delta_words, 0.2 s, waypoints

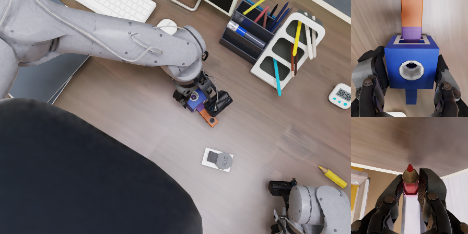R 288 906 -166, -3 91 -42, 100 1 -5, 21. L 52 913 223, 18 97 -19, -76 1 -65, 62. Camera 967, 0 98 18, 100 0 0

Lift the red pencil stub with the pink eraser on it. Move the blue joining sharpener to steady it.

R left 12 up 23 away 23 tipaway 2 ccw 3 tipleft 2 close 21 L left 28 up 1 near 25 ccw 1 close 41
